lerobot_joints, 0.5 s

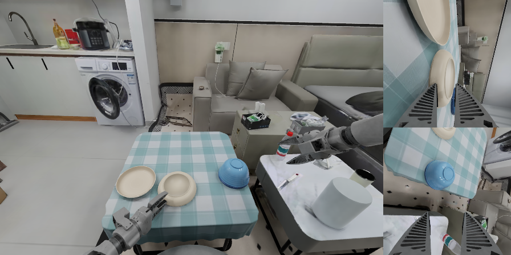R joints -75 -78 26 -106 -9 9 55, 548 -401 261, 58 21 -79, 74 27 62, 78. L joints 76 -6 -21 -99 -73 50 -11, 464 133 47, 83 -48 -28, 24 -14 96, 41. Base. Camera 44 21 713, 84 -1 -55, -1 -100 2
{"right_j1.pos": -74.8, "right_j2.pos": -78.5, "right_j3.pos": 25.9, "right_j4.pos": -106.1, "right_j5.pos": -9.4, "right_j6.pos": 8.9, "right_j7.pos": 55.5, "right_grip.pos": 65, "left_j1.pos": 76.1, "left_j2.pos": -5.7, "left_j3.pos": -21.4, "left_j4.pos": -99.1, "left_j5.pos": -73.1, "left_j6.pos": 49.9, "left_j7.pos": -11.4, "left_grip.pos": 34, "forward.pos": 0.0, "left.pos": 0.0, "turn_left.pos": 0.0}

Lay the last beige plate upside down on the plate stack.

{"right_j1.pos": -74.8, "right_j2.pos": -78.5, "right_j3.pos": 25.9, "right_j4.pos": -106.1, "right_j5.pos": -9.4, "right_j6.pos": 8.9, "right_j7.pos": 55.5, "right_grip.pos": 67, "left_j1.pos": 80.7, "left_j2.pos": -8.7, "left_j3.pos": -28.0, "left_j4.pos": -115.6, "left_j5.pos": -91.1, "left_j6.pos": 57.0, "left_j7.pos": 13.0, "left_grip.pos": 35, "forward.pos": 0.0, "left.pos": 0.0, "turn_left.pos": 0.0}
